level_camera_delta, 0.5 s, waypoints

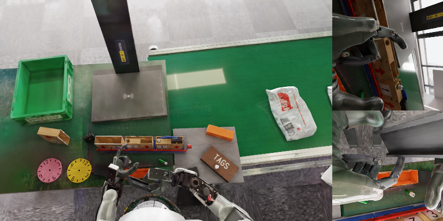R -84 1135 160, -63 35 -69, -63 29 72, 53, tips 22 105 123, 23 168 124, 2 108 56, -15 114 66, -36 110 60. L -167 1117 291, 91 -11 41, 42 12 -90, 92, tips 24 -93 133, 22 -200 119, 2 -109 60, -15 -115 69, -37 -114 64. Camera 1300, -1 90 43, 100 1 0

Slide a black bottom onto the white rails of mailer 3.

R492455511461498523455t500500500
